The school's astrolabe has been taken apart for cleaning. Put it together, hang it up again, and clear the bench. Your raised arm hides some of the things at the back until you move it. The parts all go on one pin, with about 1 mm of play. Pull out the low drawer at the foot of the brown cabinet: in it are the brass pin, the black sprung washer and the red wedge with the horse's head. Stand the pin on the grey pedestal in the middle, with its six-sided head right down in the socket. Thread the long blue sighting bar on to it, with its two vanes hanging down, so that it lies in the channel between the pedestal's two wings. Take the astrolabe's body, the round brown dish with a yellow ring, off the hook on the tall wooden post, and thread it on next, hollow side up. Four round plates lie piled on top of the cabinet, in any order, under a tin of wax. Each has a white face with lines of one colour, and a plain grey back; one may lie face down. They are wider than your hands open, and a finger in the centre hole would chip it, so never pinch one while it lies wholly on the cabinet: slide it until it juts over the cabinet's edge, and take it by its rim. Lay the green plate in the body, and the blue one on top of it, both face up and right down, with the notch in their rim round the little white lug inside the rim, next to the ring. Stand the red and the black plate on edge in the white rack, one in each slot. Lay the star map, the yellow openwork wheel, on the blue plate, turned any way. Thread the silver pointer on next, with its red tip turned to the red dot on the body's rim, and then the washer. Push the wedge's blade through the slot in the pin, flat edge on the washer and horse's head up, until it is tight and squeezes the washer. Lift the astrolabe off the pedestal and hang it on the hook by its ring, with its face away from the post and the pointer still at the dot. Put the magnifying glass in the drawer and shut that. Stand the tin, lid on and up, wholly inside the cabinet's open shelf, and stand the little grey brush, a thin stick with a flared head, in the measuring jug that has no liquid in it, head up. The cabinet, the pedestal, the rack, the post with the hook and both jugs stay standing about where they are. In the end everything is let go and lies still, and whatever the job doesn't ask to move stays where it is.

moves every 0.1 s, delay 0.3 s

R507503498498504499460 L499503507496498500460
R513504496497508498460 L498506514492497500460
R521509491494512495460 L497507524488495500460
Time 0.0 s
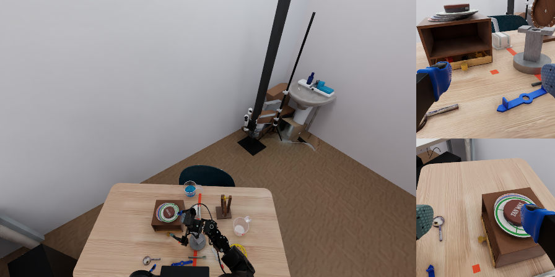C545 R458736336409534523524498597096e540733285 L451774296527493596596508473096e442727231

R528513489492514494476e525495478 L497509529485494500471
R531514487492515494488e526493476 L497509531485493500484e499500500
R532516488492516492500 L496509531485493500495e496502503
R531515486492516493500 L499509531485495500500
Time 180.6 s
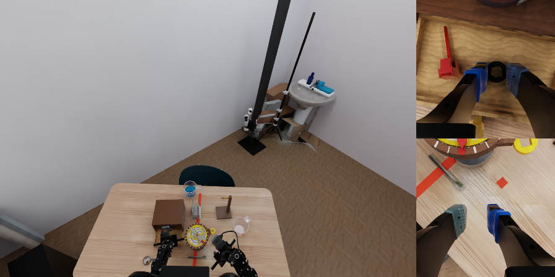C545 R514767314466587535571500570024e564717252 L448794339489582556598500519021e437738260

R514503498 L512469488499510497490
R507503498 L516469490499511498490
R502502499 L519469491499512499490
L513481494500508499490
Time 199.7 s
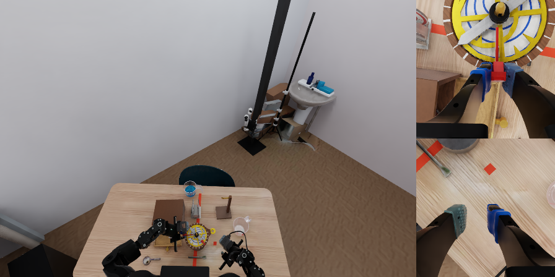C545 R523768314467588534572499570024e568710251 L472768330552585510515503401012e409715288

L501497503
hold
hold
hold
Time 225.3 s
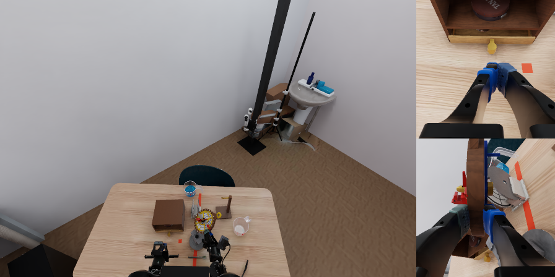C545 R502759339472518594554584500016e526736242 L446777324498557582600500503001e413723246

R510496519508500482490
R511498519508500481490
R511499520507501481490
R511500521506501481490
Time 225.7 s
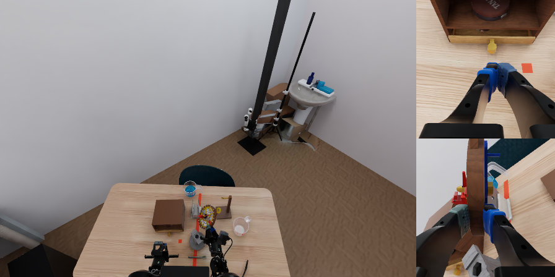C545 R505760344476518595573569505016e528738247 L446777324498557582600500503001e413723246

R511501522506501481490
R512501522506501480490
R513502524505501480490
R513503525504501481490
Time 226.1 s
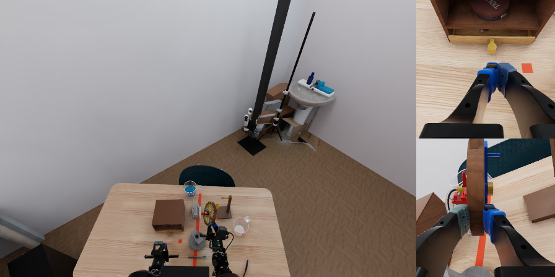C545 R509764351482520596590543508016e530739254 L446777324498557582600500503001e413723246

R513501524504501482490
R511499522504501485490
R509497519504501488490
R511495513504500493490
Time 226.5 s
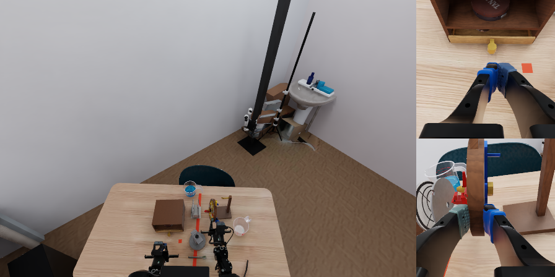C545 R512769358489523597598517508016e531740262 L446777324498557582600500503001e413723246

R511492509504500497490
R512492506504500498490
R512492506503501499490
R512492506503501499490
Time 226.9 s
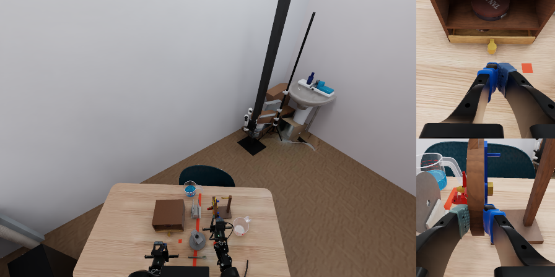C545 R515771362491524597600506508016e532740266 L446777324498557582600500503001e413723246

R512492506503501499490
R511493505503500499490
R508492504504500500490
R506491504504501500490
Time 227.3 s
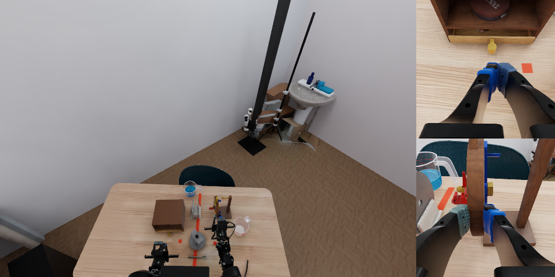C545 R518771363492524597600503508016e533739267 L446777324498557582600500503001e413723246

R505491504503501500490
R504492504503501501490
R504491504504500501490
R504490504504500501490
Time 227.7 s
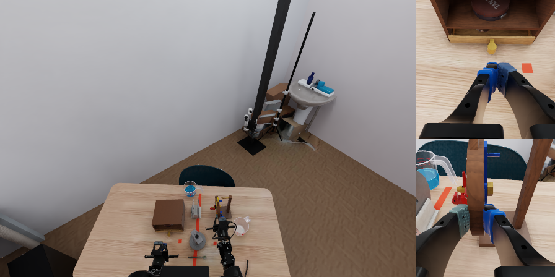C545 R519771363491524597600503508016e534739268 L446777324498557582600500503001e413723246

R503494503
R502496501
R500497501
hold
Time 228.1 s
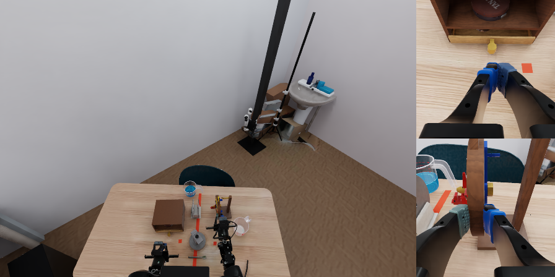C545 R520770364492522597600503508016e534739268 L446777324498557582600500503001e413723246

hold
hold
R503499500501501499490
R506497501
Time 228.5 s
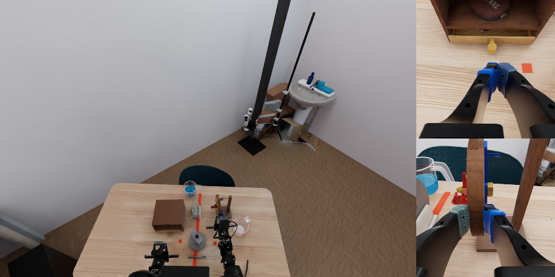C545 R520769364492521597600503508016e534739268 L446777324498557582600500503001e413723246

R508498501
R509498500
R509500500
R510502500
R507503500
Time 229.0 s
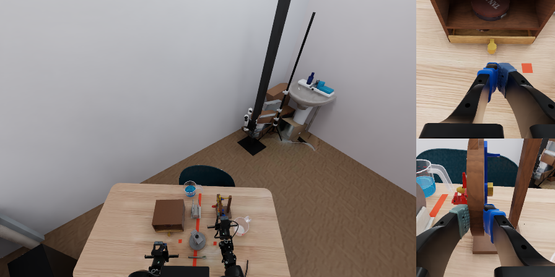C545 R522768365493520598600502507016e535739268 L446777324498557582600500503001e413723246

R507504500
R506504500
R507505500
R507506500
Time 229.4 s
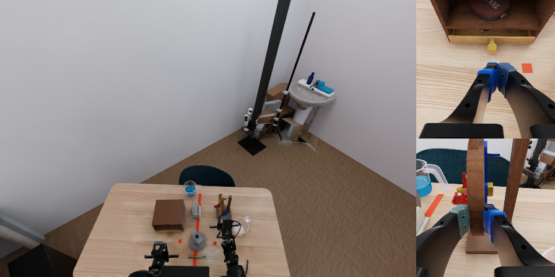C545 R525768365492520598600502507016e536739268 L446777324498557582600500503001e413723246

R506507500
R504506500
R503503500
hold
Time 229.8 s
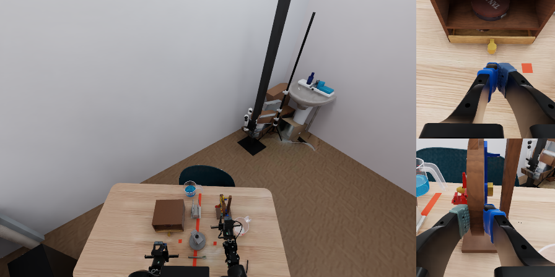C545 R527769365492520598600502508016e536738269 L446777324498557582600500503001e413723246

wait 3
R500503500
R500505500
R500504500500501500519
R499504499499500500519
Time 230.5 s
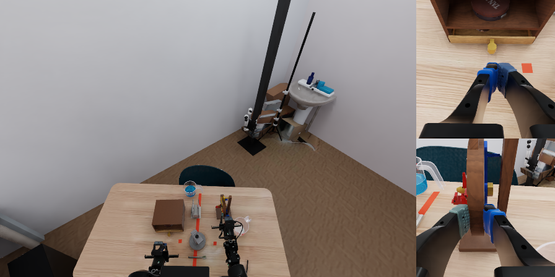C545 R528770365493520598600502507016e536738269 L446777324498557582600500503001e413723246

R498504499498500500516
R499507497
R499508497
R499509497497500500500
